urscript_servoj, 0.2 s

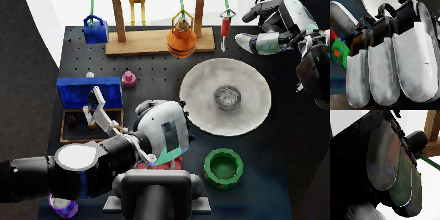R joints -34 -67 83 34 32 -29, 589 -157 148, 28 93 -23, -96 29 -1, 36, tips 21 99 77, 25 40 84, 22 75 6, 41 72 -3, 58 70 -12. L joints 18 -56 27 77 25 35, 366 44 112, 21 11 -97, 43 -90 -1, 14, tips 28 -91 75, 30 -54 81, 13 -78 8, 31 -76 -3, 47 -74 -13. Camera 3 0 859, 48 1 -87, 0 -100 -1
servoj([-0.5897, -1.1627, 1.4495, 0.6019, 0.5633, -0.5073]) # right
rq_move(159) # right
set_thumb([0.021, 0.099, 0.077]) # right
set_index([0.025, 0.040, 0.084]) # right
set_middle([0.022, 0.075, 0.006]) # right
set_ring([0.041, 0.072, -0.003]) # right
set_little([0.058, 0.070, -0.012]) # right
servoj([0.3139, -0.9826, 0.4778, 1.3361, 0.4341, 0.6024]) # left
rq_move(218) # left
set_thumb([0.028, -0.091, 0.075]) # left
set_index([0.030, -0.054, 0.081]) # left
set_middle([0.013, -0.078, 0.008]) # left
set_ring([0.031, -0.076, -0.003]) # left
set_little([0.047, -0.074, -0.013]) # left

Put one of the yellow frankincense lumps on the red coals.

servoj([-0.5895, -1.1602, 1.4574, 0.5827, 0.5548, -0.4851]) # right
rq_move(142) # right
set_thumb([0.021, 0.098, 0.077]) # right
servoj([0.3181, -0.9744, 0.4546, 1.2955, 0.3740, 0.6870]) # left
rq_move(255) # left
